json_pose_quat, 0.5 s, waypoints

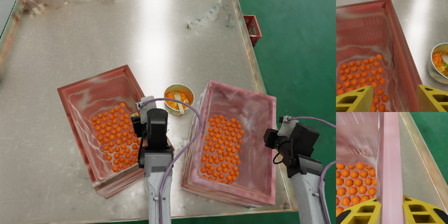R 401 -300 226, 67 -20 -71, -29 -96 0, 14. L 452 206 292, 81 22 -55, 26 -97 -1, 45. Camera 147 199 941, 43 -11 -89, -4 -99 10
{"right": {"position": [0.401, -0.300, 0.226], "rotation": [0.056, 0.915, -0.135, 0.377], "gripper": 0.014}, "left": {"position": [0.452, 0.206, 0.292], "rotation": [0.064, -0.873, -0.112, -0.471], "gripper": 0.045}}

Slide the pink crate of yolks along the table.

{"right": {"position": [0.403, -0.277, 0.227], "rotation": [0.037, 0.922, -0.086, 0.376], "gripper": 0.000}, "left": {"position": [0.419, 0.272, 0.300], "rotation": [0.074, -0.854, -0.127, -0.499], "gripper": 0.049}}
